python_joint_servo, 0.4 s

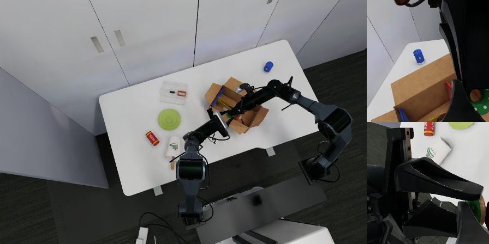R joints 20 108 -75 57 56 -32, 338 -14 299, -1 74 -67, 35 -63 -70, 20. L joints -21 108 -46 63 -57 -11, 333 5 289, 31 -92 -25, -94 -24 -25, 33. Camera 48 321 1455, 26 -9 -96, -32 -95 0
right.servo_j([0.348, 1.883, -1.310, 0.987, 0.971, -0.555])
right.gripper.move(0.020)
left.servo_j([-0.372, 1.893, -0.810, 1.092, -0.997, -0.200])
left.gripper.move(0.033)

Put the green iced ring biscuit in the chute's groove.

right.servo_j([0.359, 1.897, -1.309, 0.988, 0.953, -0.557])
right.gripper.move(0.005)
left.servo_j([-0.371, 1.893, -0.810, 1.091, -0.996, -0.200])
left.gripper.move(0.029)
